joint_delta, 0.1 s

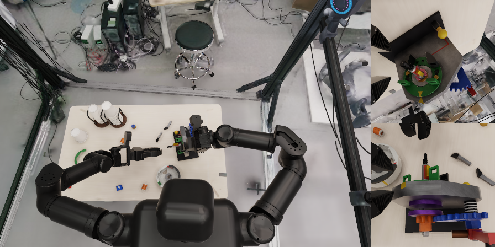R joints 92 -139 -79 -115 -161 20 -54, 357 0 172, 4 36 -93, 12 -93 -36, 28. L joints 101 108 58 -106 102 7 -30, 366 149 103, 22 -89 -41, -48 -46 74, 35. Camera 48 -5 1288, 38 0 -93, 0 -100 -1

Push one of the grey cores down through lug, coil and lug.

R500500500500500500500501 L442509517483508581603501
